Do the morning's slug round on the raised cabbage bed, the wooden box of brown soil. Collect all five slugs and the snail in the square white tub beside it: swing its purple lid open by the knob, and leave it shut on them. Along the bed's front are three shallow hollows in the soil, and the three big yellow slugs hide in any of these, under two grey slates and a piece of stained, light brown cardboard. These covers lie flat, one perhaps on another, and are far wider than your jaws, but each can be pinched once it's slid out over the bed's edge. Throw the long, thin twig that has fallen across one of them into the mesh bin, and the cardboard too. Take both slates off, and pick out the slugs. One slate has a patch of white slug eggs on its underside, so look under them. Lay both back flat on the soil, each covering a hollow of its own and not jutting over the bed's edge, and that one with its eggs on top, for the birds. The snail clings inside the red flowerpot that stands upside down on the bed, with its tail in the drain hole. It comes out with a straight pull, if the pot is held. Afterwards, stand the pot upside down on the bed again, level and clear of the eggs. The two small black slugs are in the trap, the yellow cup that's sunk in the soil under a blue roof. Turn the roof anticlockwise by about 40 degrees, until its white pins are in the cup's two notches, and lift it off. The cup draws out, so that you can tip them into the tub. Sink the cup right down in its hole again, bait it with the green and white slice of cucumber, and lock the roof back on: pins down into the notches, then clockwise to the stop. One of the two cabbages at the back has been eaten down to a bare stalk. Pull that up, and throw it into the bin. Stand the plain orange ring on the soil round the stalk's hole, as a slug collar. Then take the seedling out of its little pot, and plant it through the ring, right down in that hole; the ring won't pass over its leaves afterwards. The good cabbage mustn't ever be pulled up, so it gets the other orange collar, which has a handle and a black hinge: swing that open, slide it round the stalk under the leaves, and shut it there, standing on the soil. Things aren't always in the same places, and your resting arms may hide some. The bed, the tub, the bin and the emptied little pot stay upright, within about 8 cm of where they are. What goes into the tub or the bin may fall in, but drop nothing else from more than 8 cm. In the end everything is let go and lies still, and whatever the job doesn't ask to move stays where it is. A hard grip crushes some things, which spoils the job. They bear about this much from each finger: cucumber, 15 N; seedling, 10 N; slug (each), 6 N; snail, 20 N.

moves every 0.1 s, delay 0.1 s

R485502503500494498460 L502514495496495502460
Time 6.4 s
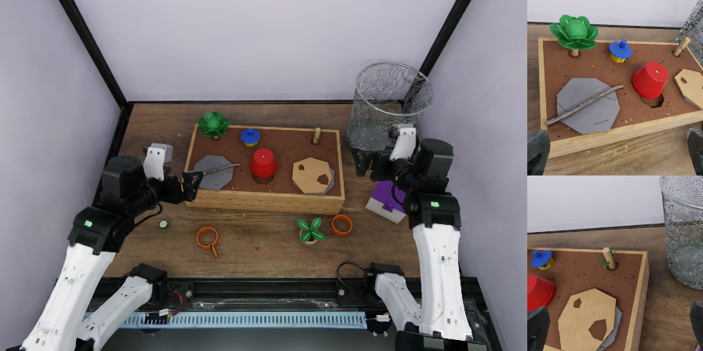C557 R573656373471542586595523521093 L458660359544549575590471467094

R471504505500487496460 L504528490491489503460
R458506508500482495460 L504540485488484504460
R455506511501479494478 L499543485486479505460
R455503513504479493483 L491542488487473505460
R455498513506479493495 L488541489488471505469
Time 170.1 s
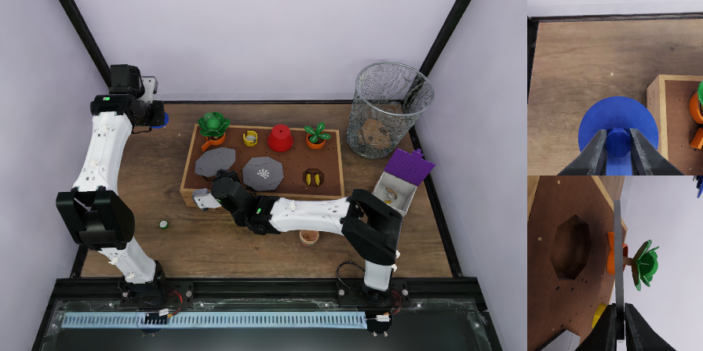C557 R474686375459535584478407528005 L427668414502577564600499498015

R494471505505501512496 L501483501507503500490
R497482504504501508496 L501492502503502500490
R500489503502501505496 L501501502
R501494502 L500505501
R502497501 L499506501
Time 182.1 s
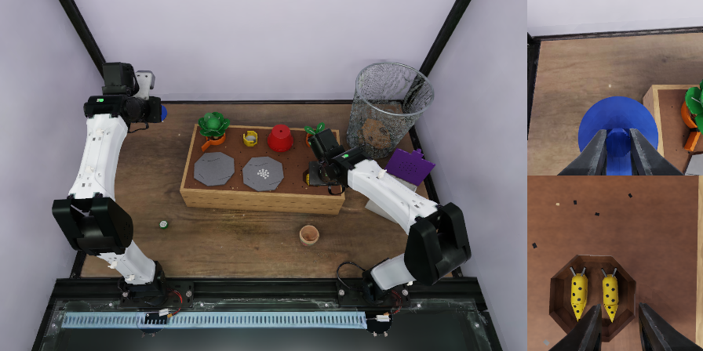C557 R550700381500588547600501500024 L427663414505572569600499494015

R491508508502494502500
R492512504499495501500
R493514501497496500500
R494514500497496500500
R495514499496496500500
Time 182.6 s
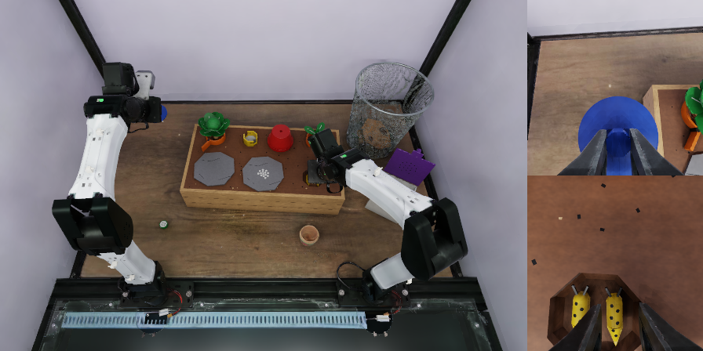C557 R549703384499588548600501502024 L427663414505572569600499494015

R495513499497497500500
R495513499496497500500
R496510498497497500500
R497508499498497500500
R498505499
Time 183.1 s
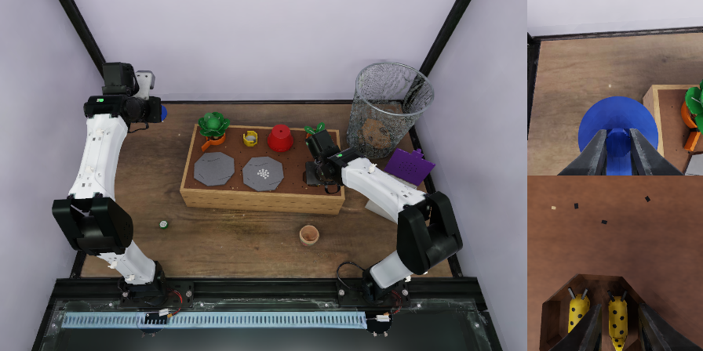C557 R549706384499589545600500502023 L427663414505572569600499494015

R499504498
R499504498499497500489
R498504498499497500489
R498503498499498500493
R498503498
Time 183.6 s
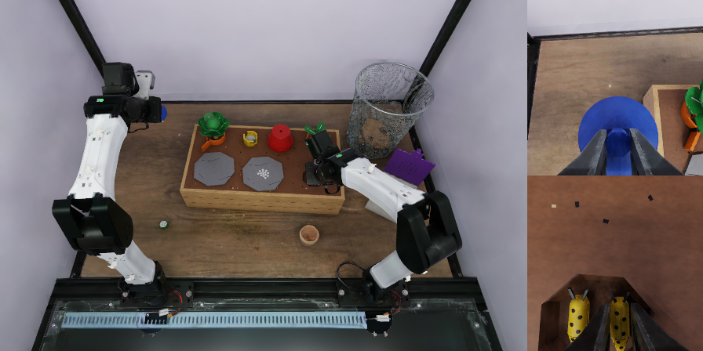C557 R548707384499589545600500503013 L427663414505572569600499494015

R499503498
R499503499
R499502499
R499502498
R499502499
R500502499
R500502499
hold
R500492499502500502500
R500482499505500503500
R500473497507500504500
R499464496509499505500
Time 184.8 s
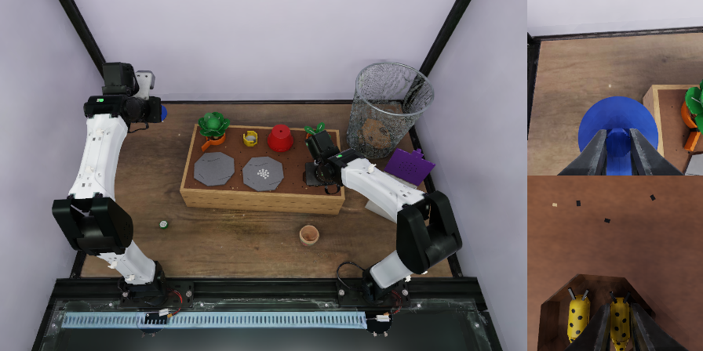C557 R548707384498589545600500504013 L427663414505572569600499494015

R501459486504500502500
R502459475497500498500
R502468478496501497500
R500474486498501498500
R503482492
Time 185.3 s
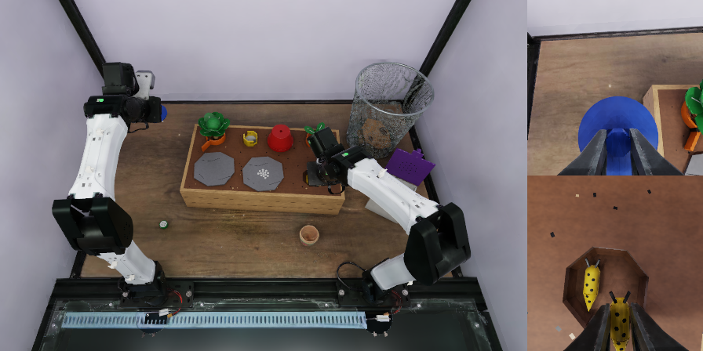C557 R548699378496590543600501507013 L427663414505572569600499494015

R503483497502503500500
R501481501504503501500
R500480503505503501500
R499481504506502501500
R500485503505501501500
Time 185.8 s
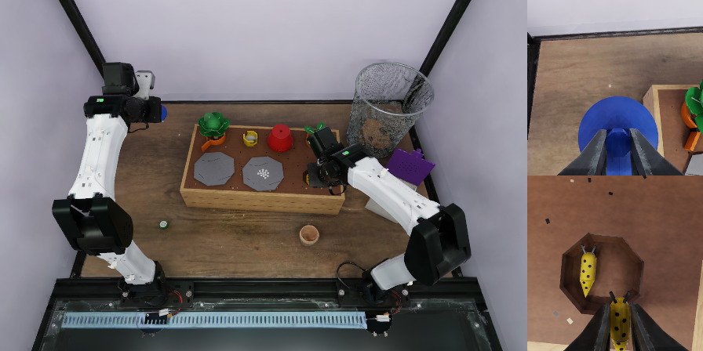C557 R548697376498591541600500506013 L427663414505572569600499494015

R501492501503501500500
R502498501
R501502501
R500502501
R500502501
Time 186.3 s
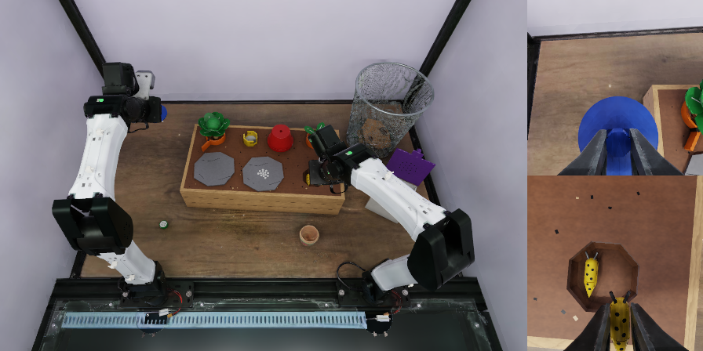C557 R549694377498590544600500504013 L427663414505572569600499494015

R499502501
R499502501
R499502501
R499502501
R499502500
R499502500
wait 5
R514500500
R528500499501499500500
R541500499501498500500
R547499496502497500500
R544497495502494500500
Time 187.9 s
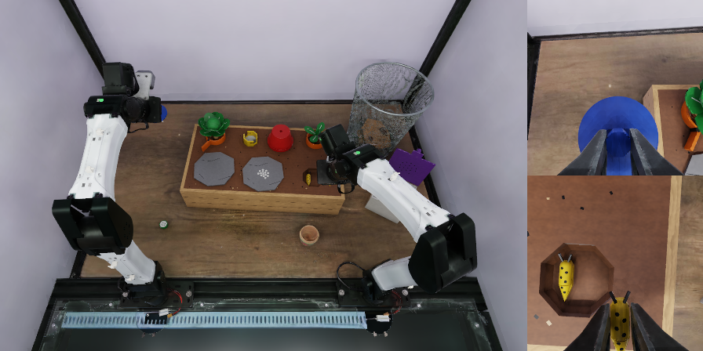C557 R557695377500590544600499502013 L427663414505572569600499494015

R540499495502492500500
R540501495502491500500
R540503495501491500500
R538505494502491501500
R536508495502491501500
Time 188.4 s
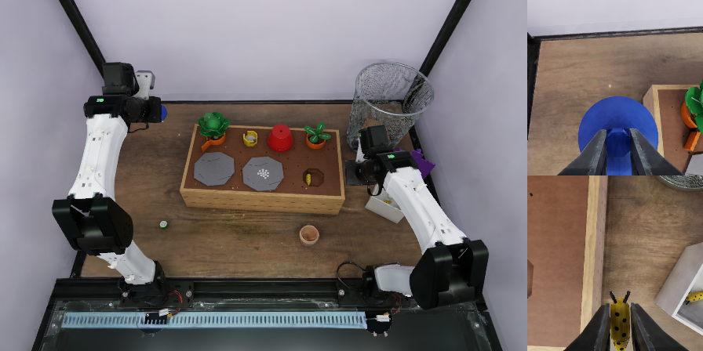C557 R576694377500589546600499502013 L427663414505572569600499494015

R534514495502490501500
R532517496503490501500
R531519498503490501500
R531519499504490501500
R519512501504490501500
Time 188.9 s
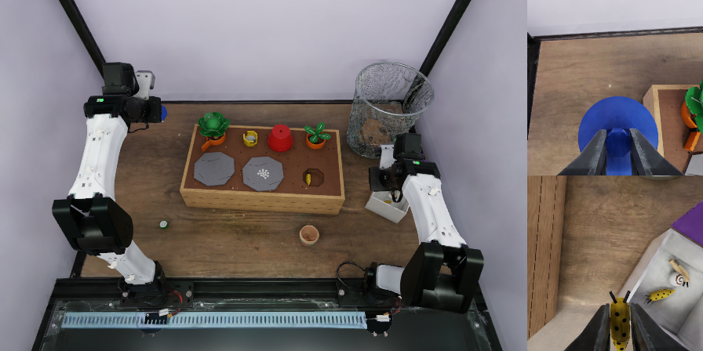C557 R592699375499589546600499503013 L427663414505572569600499494015

R516513502504490501500
R514514501503491501500
R516516500503492502500
R512513499502494502500
R508511500502494502500
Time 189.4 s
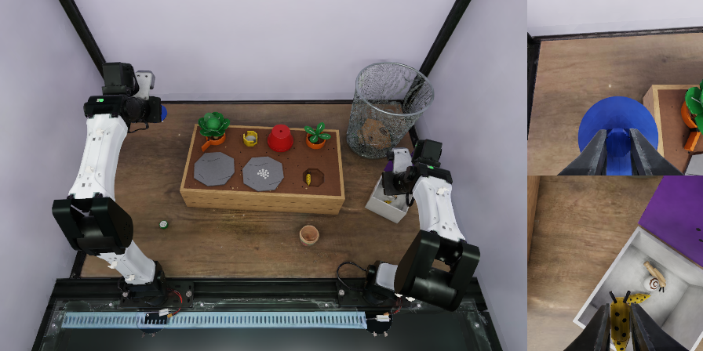C557 R602703375498588548600498507013 L427663414505572569600499494015

R505509500502494502500
R505510499502494502500
R506510498502495503500
R504510498501495503500
R503509499502496503500
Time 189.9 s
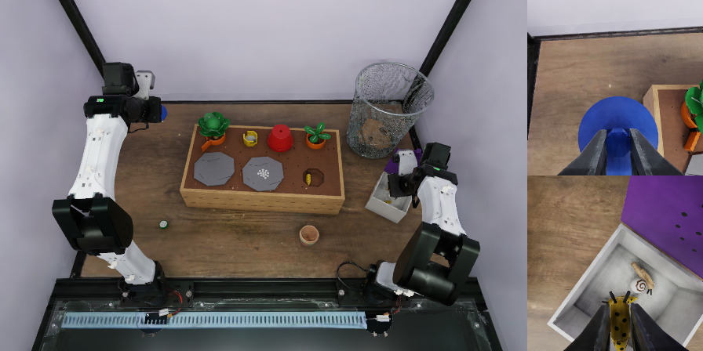C557 R606705375498587548600497510013 L427663414505572569600499494015

R503509499501496503500
R503508498502496503500
R501507498501496503500
R498505498502496503500
R495505499502496503500
